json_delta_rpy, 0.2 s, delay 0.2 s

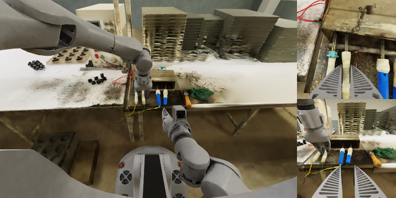R 205 -86 78, 92 3 -38, 4 -100 0, 35. L 398 57 22, 37 4 -93, 13 -99 0, 22. Camera -225 23 544, 75 0 -67, -1 -100 0

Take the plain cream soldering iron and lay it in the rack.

{"left": {"position": {"x": 1.2, "y": -0.9, "z": 1.5}, "rotation": {"roll": 0.2, "pitch": -0.1, "yaw": 0.0}, "grip": 0.00}}
